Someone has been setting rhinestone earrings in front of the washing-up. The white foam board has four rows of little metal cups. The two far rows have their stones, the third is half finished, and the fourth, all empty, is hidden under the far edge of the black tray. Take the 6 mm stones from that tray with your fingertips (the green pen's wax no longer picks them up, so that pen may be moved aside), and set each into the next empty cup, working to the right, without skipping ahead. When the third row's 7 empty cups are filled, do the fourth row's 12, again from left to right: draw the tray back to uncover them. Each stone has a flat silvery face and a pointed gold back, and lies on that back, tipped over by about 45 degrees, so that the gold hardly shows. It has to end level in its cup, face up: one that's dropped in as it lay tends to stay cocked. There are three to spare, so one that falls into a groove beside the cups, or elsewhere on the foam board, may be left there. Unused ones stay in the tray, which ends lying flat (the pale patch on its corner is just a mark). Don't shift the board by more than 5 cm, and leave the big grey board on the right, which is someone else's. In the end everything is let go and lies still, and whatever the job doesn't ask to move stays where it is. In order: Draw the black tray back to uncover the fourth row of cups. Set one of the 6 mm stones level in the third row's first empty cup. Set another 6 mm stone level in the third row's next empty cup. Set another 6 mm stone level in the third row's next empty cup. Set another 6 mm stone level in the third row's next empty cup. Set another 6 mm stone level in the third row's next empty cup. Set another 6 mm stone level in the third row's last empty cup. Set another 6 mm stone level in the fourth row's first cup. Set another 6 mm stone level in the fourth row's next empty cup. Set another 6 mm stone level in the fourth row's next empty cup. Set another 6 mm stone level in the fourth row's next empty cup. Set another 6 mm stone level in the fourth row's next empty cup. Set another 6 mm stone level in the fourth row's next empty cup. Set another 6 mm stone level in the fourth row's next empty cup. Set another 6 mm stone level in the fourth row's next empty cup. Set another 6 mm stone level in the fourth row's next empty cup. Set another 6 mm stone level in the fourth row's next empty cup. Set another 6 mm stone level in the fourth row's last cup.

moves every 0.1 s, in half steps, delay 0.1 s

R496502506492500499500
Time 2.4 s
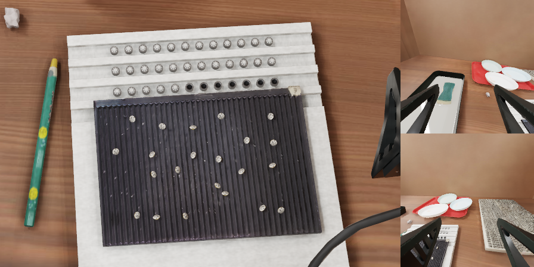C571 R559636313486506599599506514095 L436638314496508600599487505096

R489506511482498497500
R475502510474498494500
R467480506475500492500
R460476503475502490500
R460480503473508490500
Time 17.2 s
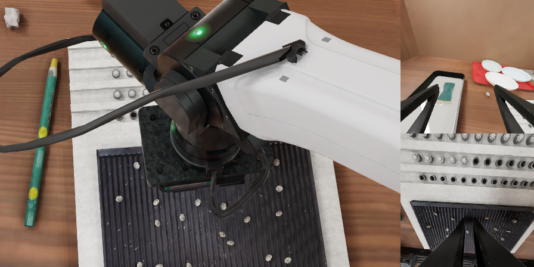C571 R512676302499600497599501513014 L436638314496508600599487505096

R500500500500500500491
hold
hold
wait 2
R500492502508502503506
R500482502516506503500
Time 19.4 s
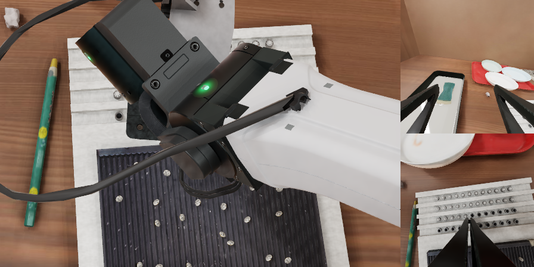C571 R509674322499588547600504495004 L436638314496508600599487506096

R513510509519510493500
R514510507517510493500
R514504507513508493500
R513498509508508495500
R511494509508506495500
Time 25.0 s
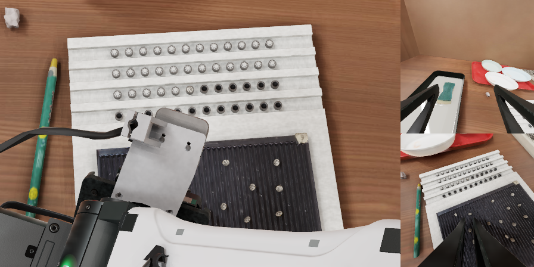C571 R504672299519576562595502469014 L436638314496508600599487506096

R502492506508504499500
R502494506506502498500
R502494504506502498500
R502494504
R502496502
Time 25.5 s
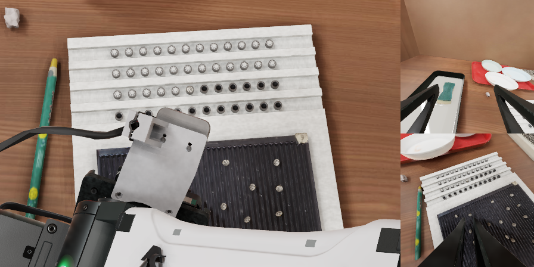C571 R504671299519575563595503468014 L436638314496508600599487506096

hold
hold
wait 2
R504506506
R505512510
R509516513
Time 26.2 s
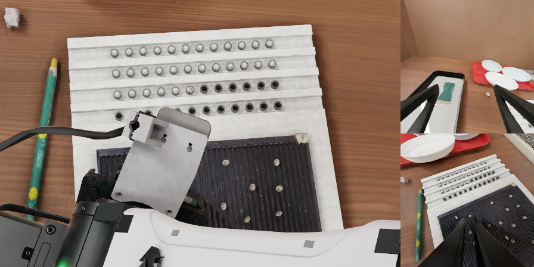C571 R504671300519574564594504467014 L436638314496508600599487506096

R513518513
R521520514499500492500
R525524514497500490500
R527524512497498490500
R525520508497498492500
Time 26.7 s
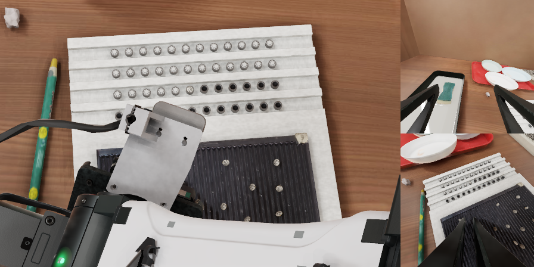C571 R503673302518574565594506467014 L436638314496508600599487506096

R526516504497498492500
R524514502497500492500
R522512502496500494500
R522512502496500494500
R522512502496500494500
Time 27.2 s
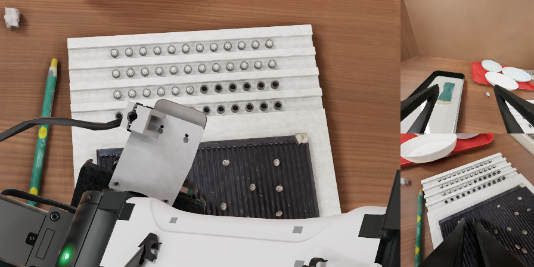C571 R503673302519574565594505467014 L436638314496508600599487506096

R516510501
R508504501
R504502500
hold
hold
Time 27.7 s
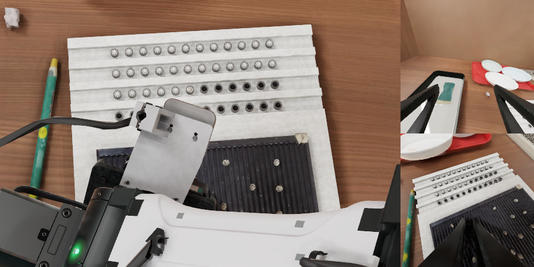C571 R506675303521574564595502467014 L436638314496508600599487506096

hold
hold
R498500498500500502491
R498500498500500502491
hold
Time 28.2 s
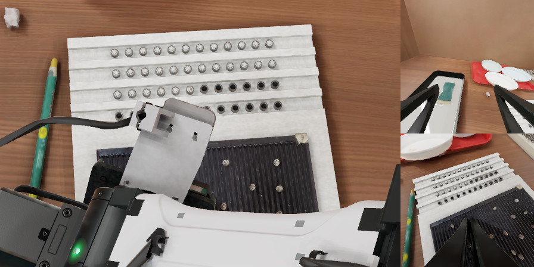C571 R506675303521574564595502468006 L436638314496508600599487506096

hold
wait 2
R500490498492496503500
R500482500484490505500
R503470514473484508500
R504460526465476509500
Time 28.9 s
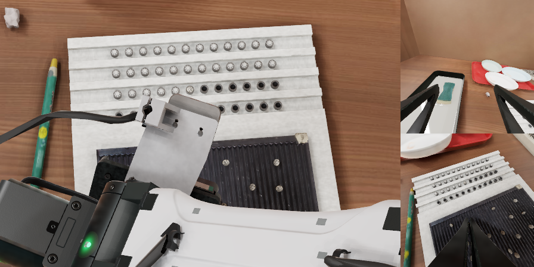C571 R507674303518577561595502469004 L436638314496508600599487506096

R513468547459472507500
R514476559457466507500
R499484542470470504500
R489484545471466508500
R488482553471468510500
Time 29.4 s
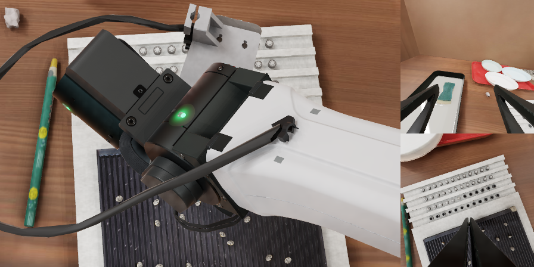C571 R513671312510591541597499477004 L436638314496508600599487506096

R490484555475472508500
R487500545475472506500
R487516533476474504500
R489518533478478504500
R487510533484482505500
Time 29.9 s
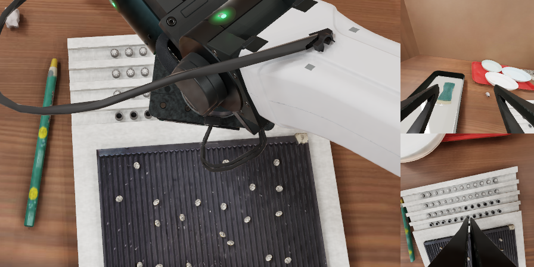C571 R515672320503597526599500488004 L436638314496508600599487506096

R486506531488484505500
R484502525492486503500
R484506521490488503500
R485508517490488503500
R487512517488490503500
